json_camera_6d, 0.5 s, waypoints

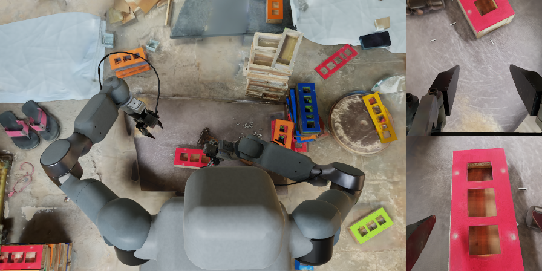R -12 96 1455, -65 16 74, 10 -95 30, 101. L -197 -12 1414, 42 52 75, -54 80 -26, 55. Camera 1487, 0 -30 -95
{"right": {"position": [-0.012, 0.096, 1.455], "rotation": [-0.750, -0.274, -0.602, 0.105, -0.948, 0.301], "gripper": 0.101}, "left": {"position": [-0.197, -0.012, 1.414], "rotation": [0.731, 0.294, -0.616, -0.538, 0.804, -0.255], "gripper": 0.055}}

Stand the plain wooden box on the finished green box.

{"right": {"position": [-0.038, 0.108, 1.502], "rotation": [-0.750, -0.273, -0.602, 0.103, -0.948, 0.301], "gripper": 0.101}, "left": {"position": [-0.198, -0.012, 1.414], "rotation": [0.731, 0.294, -0.616, -0.537, 0.804, -0.254], "gripper": 0.055}}
